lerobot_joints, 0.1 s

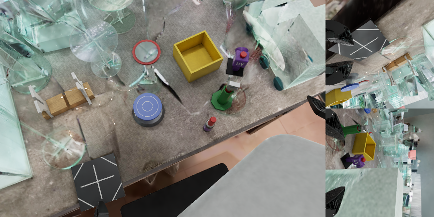R joints 49 -12 -50 -118 -32 3 58, 267 -442 185, 88 38 -28, 40 -92 1, 92. L joints 51 62 -46 -126 87 -61 -6, 194 241 62, 90 -18 -39, 25 -52 82, 31. Camera 171 56 836, 28 -12 -95, -38 -92 0
{"right_j1.pos": 49.0, "right_j2.pos": -12.5, "right_j3.pos": -50.3, "right_j4.pos": -118.5, "right_j5.pos": -32.2, "right_j6.pos": 2.9, "right_j7.pos": 58.2, "right_grip.pos": 100, "left_j1.pos": 51.1, "left_j2.pos": 61.8, "left_j3.pos": -46.3, "left_j4.pos": -126.5, "left_j5.pos": 87.3, "left_j6.pos": -61.4, "left_j7.pos": -6.0, "left_grip.pos": 33}

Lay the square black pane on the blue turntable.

{"right_j1.pos": 49.0, "right_j2.pos": -12.5, "right_j3.pos": -50.3, "right_j4.pos": -118.5, "right_j5.pos": -32.2, "right_j6.pos": 2.9, "right_j7.pos": 58.2, "right_grip.pos": 100, "left_j1.pos": 51.2, "left_j2.pos": 54.5, "left_j3.pos": -46.1, "left_j4.pos": -121.3, "left_j5.pos": 101.2, "left_j6.pos": -60.6, "left_j7.pos": -27.4, "left_grip.pos": 32}
